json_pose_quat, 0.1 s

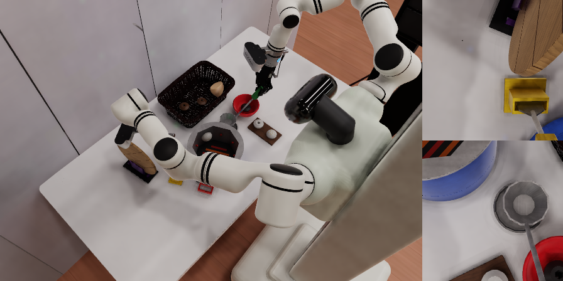R 350 -203 176, 7 16 -98, 90 -43 0, 18. L 381 200 148, -19 -18 -97, 47 -88 7, 32. Camera -96 540 1202, 36 -39 -85, -74 -68 0
{"right": {"position": [0.350, -0.203, 0.176], "rotation": [0.047, -0.841, -0.533, -0.074], "gripper": 0.018}, "left": {"position": [0.381, 0.200, 0.148], "rotation": [0.065, 0.962, 0.239, -0.114], "gripper": 0.032}}

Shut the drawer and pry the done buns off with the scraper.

{"right": {"position": [0.350, -0.201, 0.177], "rotation": [0.049, -0.841, -0.533, -0.075], "gripper": 0.000}, "left": {"rotation": [0.064, 0.962, 0.239, -0.114], "gripper": 0.033}}
